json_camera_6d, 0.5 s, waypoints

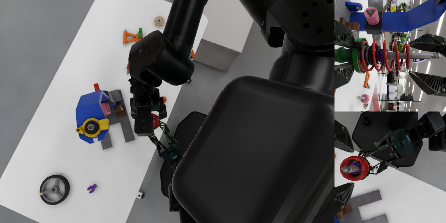R -61 24 744, 1 42 91, -100 3 -1, 58. L -59 50 851, -55 -83 13, 84 -54 8, 26. Camera 958, 0 -18 -98
{"right": {"position": [-0.061, 0.024, 0.744], "rotation": [0.031, 0.905, -0.423, -0.999, 0.031, -0.008], "gripper": 0.058}, "left": {"position": [-0.059, 0.050, 0.851], "rotation": [-0.008, -0.154, -0.988, 0.837, -0.541, 0.077], "gripper": 0.026}}

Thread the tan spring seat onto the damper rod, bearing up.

{"right": {"position": [-0.061, -0.011, 0.687], "rotation": [0.004, 0.907, -0.422, -1.000, 0.003, -0.003], "gripper": 0.058}, "left": {"position": [-0.059, 0.050, 0.851], "rotation": [-0.008, -0.154, -0.988, 0.837, -0.541, 0.078], "gripper": 0.000}}
